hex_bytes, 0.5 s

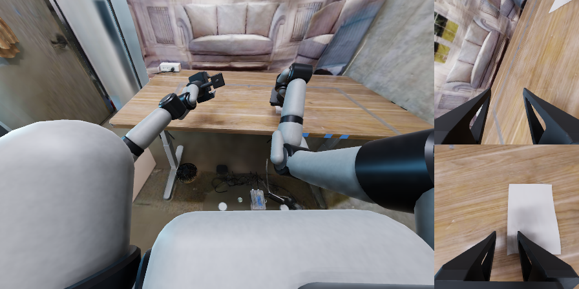R 306 337 616, 16 77 61, 97 0 -25, 37. L -20 242 599, 48 17 86, 35 86 -37, 54. Base. Camera 368, 2 71 70, 100 -2 0

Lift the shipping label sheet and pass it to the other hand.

7B98638677E87FF808982800800800800800800677800800800
